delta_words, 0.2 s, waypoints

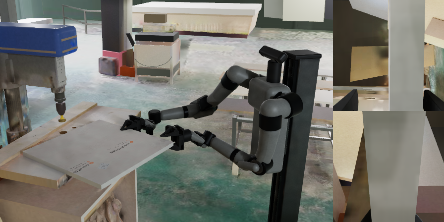R -204 709 1664, -60 0 -80, 1 -100 0, 18. L -16 702 1540, -86 0 -51, 0 100 0, 49. Base. Camera 718, 0 34 94, 100 0 0

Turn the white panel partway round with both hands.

R close 18 L right 2 up 2 near 4 tipaway 0 open 1 B500500500
